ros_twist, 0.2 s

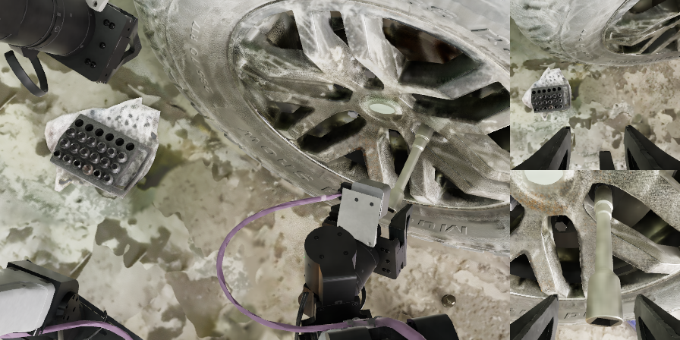R 363 -61 383, 95 -6 -32, 8 -91 42, 51. L 275 269 632, 48 -1 -88, -2 -100 0, 35. Camera 68 -33 1138, 30 19 -93, 54 -84 0

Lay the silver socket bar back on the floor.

right_twist: {linear: {x: -0.004, y: 0.003, z: -0.009}, angular: {x: -0.04, y: 0.02, z: 0.04}}
right_gripper: {position: 0.051}
left_twist: {linear: {x: 0.000, y: 0.000, z: 0.000}, angular: {x: 0.00, y: 0.00, z: 0.00}}
left_gripper: {position: 0.036}
